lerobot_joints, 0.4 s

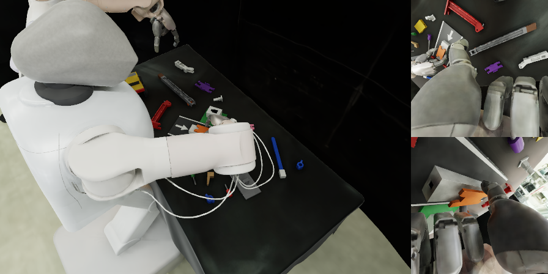R joints 93 -25 -49 79 -65 -20 16, 422 -4 34, -25 44 -86, -86 -51 -1, 48, tips -51 -68 201, -47 -126 200, -22 -78 97, -3 -80 91, 16 -85 80. L joints 116 -67 -19 95 -63 51 -32, 453 335 258, -33 4 -94, 91 29 -30, 98, tips -59 44 196, -61 160 195, -25 78 97, -3 80 93, 15 86 83. Camera -18 -594 950, 36 49 -79, 80 -61 -1
{"right_j1.pos": 93.5, "right_j2.pos": -24.8, "right_j3.pos": -49.4, "right_j4.pos": 78.8, "right_j5.pos": -64.7, "right_j6.pos": -20.3, "right_j7.pos": 15.7, "right_grip.pos": 50, "right_thumb_x.pos": -51.5, "right_thumb_y.pos": -68.2, "right_thumb_z.pos": 201.1, "right_index_x.pos": -47.0, "right_index_y.pos": -125.5, "right_index_z.pos": 200.2, "right_middle_x.pos": -21.8, "right_middle_y.pos": -78.3, "right_middle_z.pos": 97.3, "right_ring_x.pos": -2.6, "right_ring_y.pos": -79.6, "right_ring_z.pos": 90.7, "right_little_x.pos": 15.7, "right_little_y.pos": -85.5, "right_little_z.pos": 80.2, "left_j1.pos": 115.9, "left_j2.pos": -66.9, "left_j3.pos": -18.7, "left_j4.pos": 95.5, "left_j5.pos": -63.4, "left_j6.pos": 51.5, "left_j7.pos": -32.4, "left_grip.pos": 100, "left_thumb_x.pos": -59.2, "left_thumb_y.pos": 44.3, "left_thumb_z.pos": 196.5, "left_index_x.pos": -60.7, "left_index_y.pos": 160.3, "left_index_z.pos": 195.1, "left_middle_x.pos": -24.7, "left_middle_y.pos": 78.4, "left_middle_z.pos": 97.4, "left_ring_x.pos": -2.9, "left_ring_y.pos": 80.1, "left_ring_z.pos": 93.3, "left_little_x.pos": 15.0, "left_little_y.pos": 85.5, "left_little_z.pos": 82.9}

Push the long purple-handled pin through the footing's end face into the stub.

{"right_j1.pos": 95.3, "right_j2.pos": -26.2, "right_j3.pos": -49.4, "right_j4.pos": 80.1, "right_j5.pos": -64.7, "right_j6.pos": -19.3, "right_j7.pos": 16.2, "right_grip.pos": 53, "right_thumb_x.pos": -51.2, "right_thumb_y.pos": -68.9, "right_thumb_z.pos": 201.0, "right_index_x.pos": -46.8, "right_index_y.pos": -125.0, "right_index_z.pos": 200.2, "right_middle_x.pos": -21.8, "right_middle_y.pos": -78.3, "right_middle_z.pos": 97.3, "right_ring_x.pos": -2.6, "right_ring_y.pos": -79.6, "right_ring_z.pos": 90.7, "right_little_x.pos": 15.7, "right_little_y.pos": -85.5, "right_little_z.pos": 80.2, "left_j1.pos": 115.9, "left_j2.pos": -66.9, "left_j3.pos": -18.7, "left_j4.pos": 95.5, "left_j5.pos": -63.4, "left_j6.pos": 51.5, "left_j7.pos": -32.4, "left_grip.pos": 100, "left_thumb_x.pos": -59.2, "left_thumb_y.pos": 44.3, "left_thumb_z.pos": 196.4, "left_index_x.pos": -60.7, "left_index_y.pos": 160.4, "left_index_z.pos": 195.1, "left_middle_x.pos": -24.7, "left_middle_y.pos": 78.4, "left_middle_z.pos": 97.4, "left_ring_x.pos": -2.9, "left_ring_y.pos": 80.1, "left_ring_z.pos": 93.4, "left_little_x.pos": 15.0, "left_little_y.pos": 85.5, "left_little_z.pos": 82.9}
